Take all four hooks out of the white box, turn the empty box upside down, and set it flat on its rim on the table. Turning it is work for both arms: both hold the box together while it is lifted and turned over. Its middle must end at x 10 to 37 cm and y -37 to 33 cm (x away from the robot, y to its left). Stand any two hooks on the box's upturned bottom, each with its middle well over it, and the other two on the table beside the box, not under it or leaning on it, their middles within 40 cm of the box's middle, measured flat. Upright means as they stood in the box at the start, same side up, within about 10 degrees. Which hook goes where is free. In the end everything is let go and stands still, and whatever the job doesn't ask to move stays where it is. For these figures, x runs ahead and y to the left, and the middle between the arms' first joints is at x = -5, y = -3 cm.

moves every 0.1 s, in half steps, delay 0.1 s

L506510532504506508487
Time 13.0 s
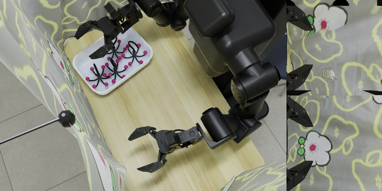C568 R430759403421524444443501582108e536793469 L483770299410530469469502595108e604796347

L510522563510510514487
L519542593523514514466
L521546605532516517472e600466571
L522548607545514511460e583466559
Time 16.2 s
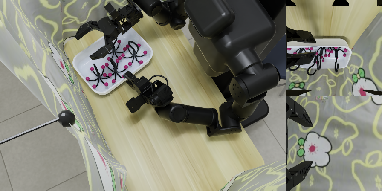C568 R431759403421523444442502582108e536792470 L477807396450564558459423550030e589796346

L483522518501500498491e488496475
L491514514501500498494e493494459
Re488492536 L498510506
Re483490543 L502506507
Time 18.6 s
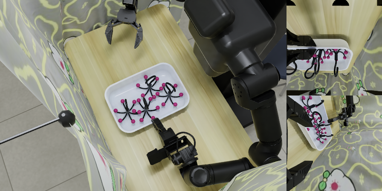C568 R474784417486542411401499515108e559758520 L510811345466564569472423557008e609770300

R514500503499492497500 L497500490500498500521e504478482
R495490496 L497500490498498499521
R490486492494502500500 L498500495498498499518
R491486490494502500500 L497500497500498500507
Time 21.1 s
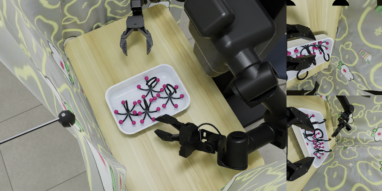C568 R491788412506529405400504495088e562757520 L511797337419544539503436577054e636781338

R524508485492492499500 L504498514487544525508
R525508483492490499500 L502498511485544531506
R526508481492490499500 L502500511484542535500
R524508481493490502500 L500502517482542538500
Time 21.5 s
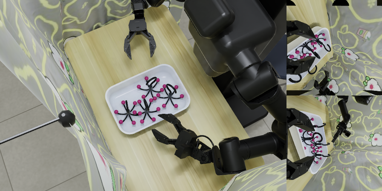C568 R496790409512524404401503488086e561759519 L511794340426531559541450577064e637775325

R523508483493490502500 L497500516479540542500
R519506483494492500500 L493500519479536543500
R516506484496494501500 L490500522478534545500
R519506483495492502500 L490500524481530536500
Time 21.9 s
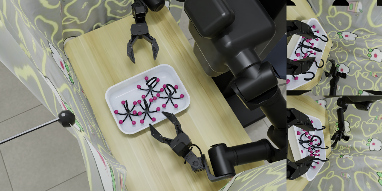C568 R500791406518520404402502482086e560762517 L510793344438520576573481565065e631776319

R521506482495492502500 L488498521483526530500
R513504488496494501500 L492500512492514516500
R504500495 L493502502
L499502497
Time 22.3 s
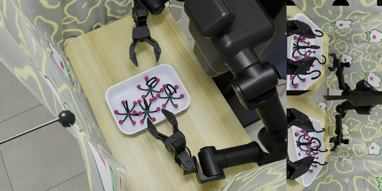C568 R503792403522517404402500478086e559764516 L509792348447517583584500554065e623779317

hold
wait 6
R507510479 L488512517500500500492
R512518460 L477520535500500500492
R516520442 L469522553500502500483
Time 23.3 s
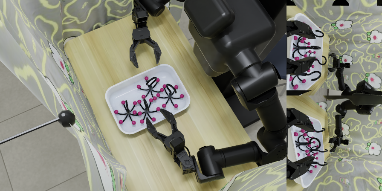C568 R504794401522517404403500477086e558765515 L507794349446517583584500555062e622780318

R515518433 L465522558500502500487
R516512436 L466516556500502500486
R514508441 L470510551500500500492
R509506455 L476504538499500502495
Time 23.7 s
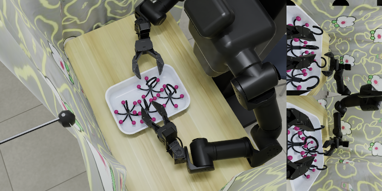C568 R506797388522517404403500477086e556771511 L501798360447518583584499554045e617784321

R507502467 L485502531
R503502484500502500460 L492500516500502500460
R500500494500502500460 L497500508500500500460
R499500496500500500460 L497500503499500502468
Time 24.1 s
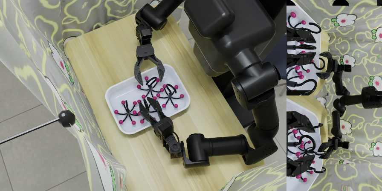C568 R508798383522517404403500478069e555774508 L498799364447517583584500554022e615786322

R501498496500500500460 L499500504499500502488
R501474498500500500460 L500476506500500500492
R500452500500500500460 L501452511500500500492
R498422499499500502460 L501422509499502502492
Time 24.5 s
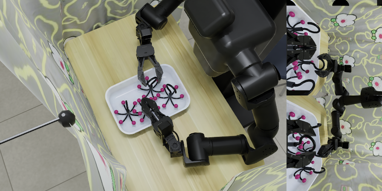C568 R508795382522517404403501477055e554773508 L498796365447517583584499554008e615785322

R498408499 L500408506
R500406500 L499406502
R499416502 L500412500
R499452502 L500450500
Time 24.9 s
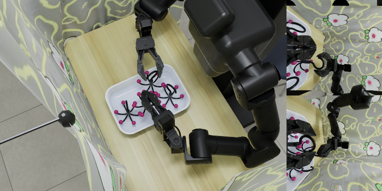C568 R508779382522517404403501477055e553771511 L498779366447517583584498554008e614783318

R497482501 L500480500
hold
hold
hold
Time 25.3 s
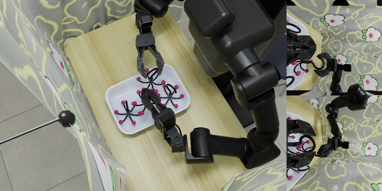C568 R508775383522517404403500477055e552771511 L498775366447517583584499554008e614783316

R469498515499504502490 L498500470497492501492
R439498530499508502490 L498500440499484502492
R407502542500514500490 L497504412500476500492
R394502548500518500490 L497508398501472498492
R387504552501522503490 L496508389500468500492
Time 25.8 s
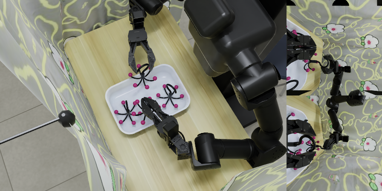C568 R495775389517517403401501483055e550772511 L497775354437517576577500563008e619781317

R389506552501524503490 L497508387500466500492
R391508551500528500490 L499510387501464498492
R391508551500532500490 L499510387500462500492
R391512551500534500490 L499512387500460500492
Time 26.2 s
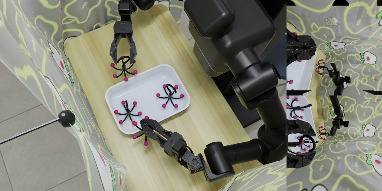C568 R473776399499518402400500501055e549773510 L497776331421517559560500580008e625780321

R394514550500536500490 L498514389500460500492
R396516551498538499490 L500516390500458500492e507516541
R398518549498536499490 L499520392501458498492e501518540
R399522548500536500490 L499522392503458499492
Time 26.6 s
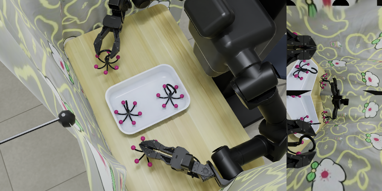C568 R452779409474517405404500526055e549776506 L496779309407517533534500594008e628782327

R401522546500536500490 L500526390500460500492
R408530544500536500490e498526463 L499536392500462500492
R410536545500538500490 L499538394500462500492
R426546536498536499490 L498548413500468500492
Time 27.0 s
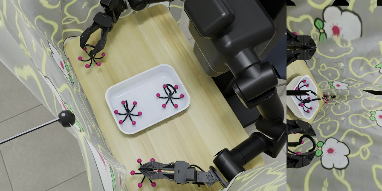C568 R432784419450518415414499551055e549780501 L496785286402518505505500600008e626785333

R440554528498532499490 L496552431499474502492
R462556517498522499490 L495554458502484501492
R480552508498514499490e501500498 L496550480502492501492
R493538502498506499490e497492516 L499534491
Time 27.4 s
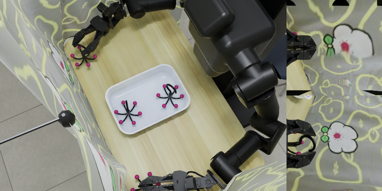C568 R420794424433517427426499567055e549784494 L496795274402517489489501599008e622788336

R503528497 L498526499
R503514499 L497512501e507494492
R500508500 L499506502e510494489
R500504500500500500538e495492515 L501506503501500498540
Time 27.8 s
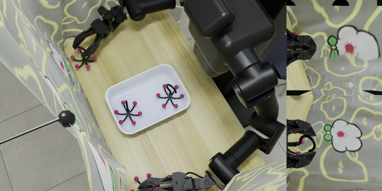C568 R420798424433517428427500568055e549783496 L495799273402517488488500599008e622789336

R501504498500500500538e493490519 L499506502501500498540
R504506499503500499534 L499504504500502500533
R504508499501500498517 L499502504500502500515
R503500499500500500505
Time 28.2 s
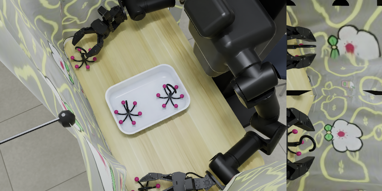C568 R420799424433517428427500568089e548782498 L495799273402517488488500599045e623788336

R500500500
hold
hold
hold
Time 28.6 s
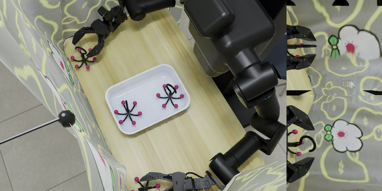C568 R420799424433517428427500568091e548782498 L495800273402518489488500599047e623788336

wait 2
R514494515 L525492502
R527488531 L549484506
R541480540 L573480515
R549480540500498500500 L582480526
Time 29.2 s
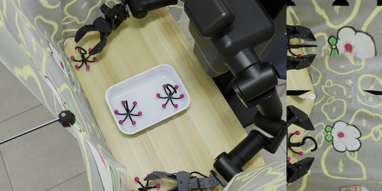C568 R424797428433517428427500568091e552780500 L501797274402517489489500599047e628786338

R559480525500490500495e543462536 L581482547498506499500
R563482513500486500495e536460536 L575484564498510499500e575454541
R570486486499478502490 L567490580498516499509e572446536
R571488467497474503492 L561496593499522497509
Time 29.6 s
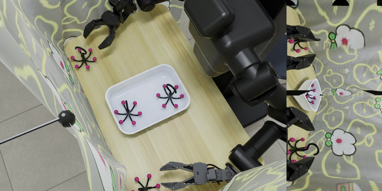C568 R436794431439516422421501562088e560774506 L516793285401516495495501600048e640779347

R568492451496474505489 L554498599501524498511
R567494441496474505492 L552498601501526498506
R567496430496474505489 L550498606501526498507e551440518
R565496427498476506492 L547498607501526498505e550436513
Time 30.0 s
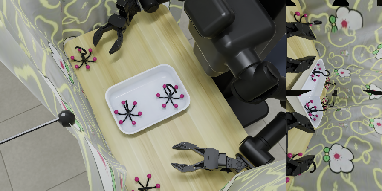C568 R450792421454512412411499546076e562772507 L527792306402517513513501599059e650770353

R563496422498478506491 L546502618501526496505
R562492418496480505495 L542502618501522498500
R560492413499484504500 L538500621502518501500
R558492412499484502500 L537500621502516501500e535430521
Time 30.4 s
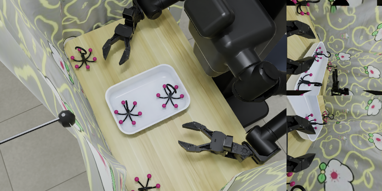C568 R463792406467510406406497533068e561773506 L536792329406518529530501595064e658758358

R557492410501482498500 L532500621503512499500e535424508
R553494408503482497500 L531504623503512497500
R549492409505480498500 L521502617503510499500
R545492412505478498500 L513502610502508501500e513456511
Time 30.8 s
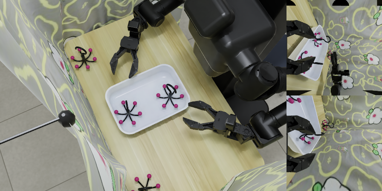C568 R474793388479513403402498521067e557776504 L542792354409518538539501592064e663747363

R535492423505476498500 L503500594502506501500e513464486
R528492431505476498500 L502502585503508499500
R511490462503488499500 L498498548
R503492486 L499496515e503494491
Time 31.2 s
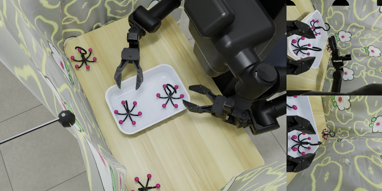C568 R481792374494518402400500507067e547780501 L542793371411518542543500590064e665742364

Le503496486
hold
hold
hold
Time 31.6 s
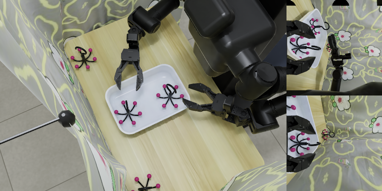C568 R481792373494518402400500506067e546781500 L542792372411517542543500590064e665742363

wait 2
R496510480499500502491 L484508509500500500494
R495520458499500502491 L468514519500500500494
R497524442498498499485 L452514523502498501488e489544477
R496522433498498499489 L445512525501498503491e485548469
R495516435500500500488 L450508529499502502491
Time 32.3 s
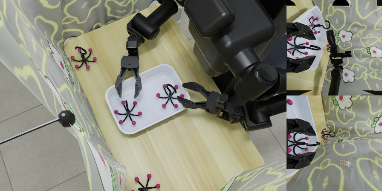C568 R480796364494517402400500506056e543784495 L535796376411518541542500591056e663747362

R498512438500500500492 L452508523500502500495
R499506455500500500494 L463502515
R498506468 L473500510e489524482
R497502484500500500460 L486500504499500502460e496512475
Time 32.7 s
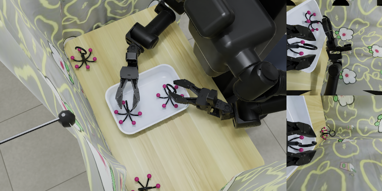C568 R480798354494517402400499506046e539788487 L527797380411518542543500590050e660755360

R498502493499500497460 L495500502499502502460
R499504497501500498464e487498506 L497502501500500500460
R499504497500500500483e487496508 L497504501501500498478
R500480500502500501492 L500480500501500498492
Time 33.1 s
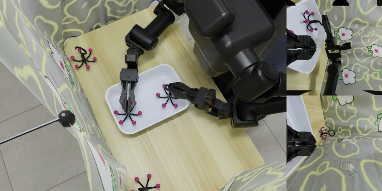C568 R480798352494517402400500506008e538788486 L526797381411517542543500590008e660756357

R499456502500500500492 L500456500500500500492
R497420501497500501492 L500424500499500502492
R495406502 L501408498e522452486
R496400501 L501406498e519450488
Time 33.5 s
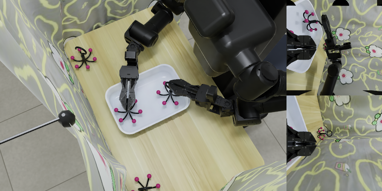C568 R480788352494518402400502506008e535788486 L526787381411518542543500590008e662751357

R496410501 L500416500
R496446501 L500454500
R496476501 L500484500
hold
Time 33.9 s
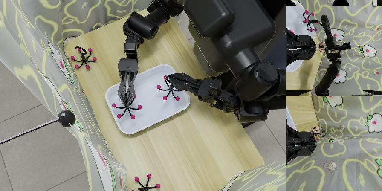C568 R480775352494517402400500506008e531789484 L526773381411517542543500590008e665744356

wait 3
R480492516500502500492 L486496466500498500492
R457486532500504500492 L472494435500496500492
R433482547501508503492 L455490404497492501492
R423482556501510503492 L448490387497490501492
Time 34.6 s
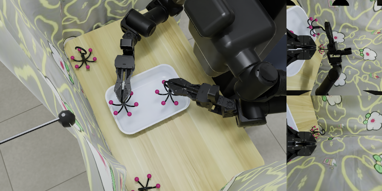C568 R474773356493517402400501508008e530788485 L522773372410518541541498591008e662750354

R417486562502510501492 L446492380495488502492
R414492565502510501492 L445496377495488502492
R414498565502508501492 L446500380495486502492e449564438
R418502565 L444502379496484501492e448554436
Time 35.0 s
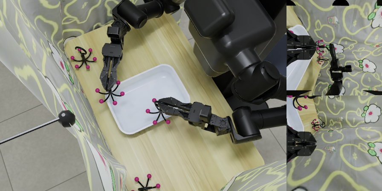C568 R459770368487517402401501513008e527786488 L512772350408517534534498594008e654765347

R422510566499506502492 L444508385498486499492
R426518567499506502492 L442506387497484501492
R440540564503512499492 L440512397497486501492
R445552561503518499492 L439518407497488501492
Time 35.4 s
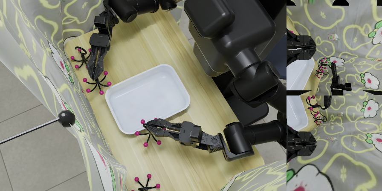C568 R444772381483516403401500517008e526785491 L501774327405518524525500597008e643774336

R464570549501526498492 L434536422500490500492
R475582542501532498492 L432548434500494500492
R495586526501530496492 L437564451500496500492
R502586513501526496492 L442578461500494500492
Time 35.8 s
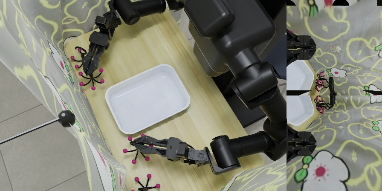C568 R436784391464517408407499536008e536786491 L488781312403517518519501598008e631781328

R508572503499516497492 L459578477e456528510
R508560501499508497492 L475570487
R506538500e500492519 L487546494
R504524499e488488528 L494530498
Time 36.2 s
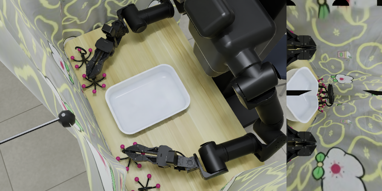C568 R436796392454516412411500546008e545787489 L481795308403518516517501599008e623785328

R504514499 L497514501
R504510499 L498508499
R503506499502500501540 L498504499500498500540
R503506499502500501540 L500506500500498500540
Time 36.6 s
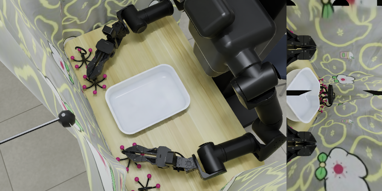C568 R436798392454517413411500546011e543786492 L480797308403517516516501599011e622786328

R503506499503498499534e492494512 L499506502502500501533
R503506499501498498516e492494512 L499504502502500501515
R502506501500500500505
hold
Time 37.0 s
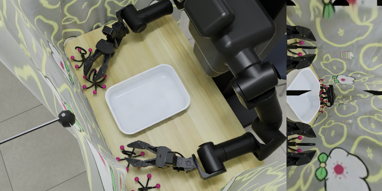C568 R437799392455517412411500546046e543785493 L480798308403517516516500599046e622786329

hold
hold
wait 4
R511492523 L525494494
R524484546 L550486490
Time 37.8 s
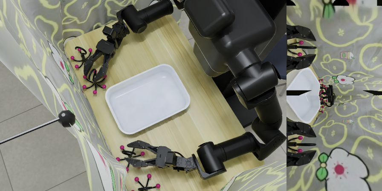C568 R437799392455517412411500546047e544785494 L481798308403517516516500599047e623786329

R533478562502494507500 L571480491493506502500
R539478564502488511500 L580478496488512504500
R540486556504478520500 L574488507480520510496
R543492542504468531500 L564494516474530514500
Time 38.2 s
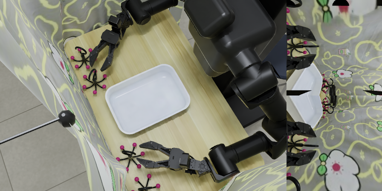C568 R445794403461514409408494539047e549780501 L494793307403514522523506597047e631781330

R541504533506462538493 L553506523469536515492
R542508525507460541493 L545508524464538517494
R541508516507462541490 L536512531461540520491
R545508509507462541493 L531514534461540520493
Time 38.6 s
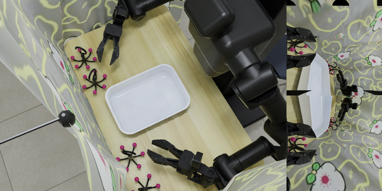C568 R456794409485510402406467511041e544778504 L505793314411509545545532583039e630780326

R547508504505462540491 L524514536464540519492
R544510501505464540493 L520514534461540520495
R537512496506464542494 L514514532461540520500
R534510495506462544500 L511514529461538520500
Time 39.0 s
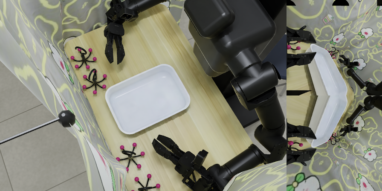C568 R467796410510513401421441484032e534779503 L511796322426512567559560554031e620782319

R526508492506462544500 L509514529459538520500
R523510489507464547500 L507514528457536519500
R521510488508466549500 L505514527455536520500
R521510488508466549500 L505516527452536522500
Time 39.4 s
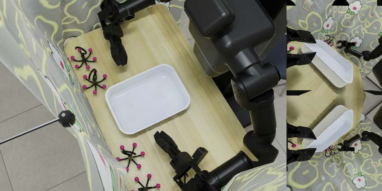C568 R474799409530525408451421463030e521779498 L514799329444525579558580516031e609782312

R520512486510466550500 L502516524451534519500
R520512484512468551500 L502514524451532519500
R521512482514468551500 L502512526450532521500e474480470
R523512483515468554500e466484499 L502514526449532518500e479478469
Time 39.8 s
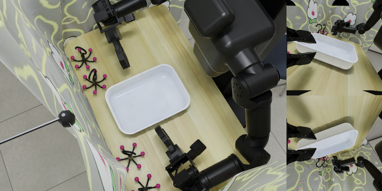C568 R479803406538546420492415448030e511778494 L514803335458546579545585474031e601780308

R519508481513474547500e473484503 L502512520455528514500
R517508489512478540500 L499508521463524515500
R511502491505488523500 L501504511480512508500
R503496492500496506500 L500498506495504502500e501492490
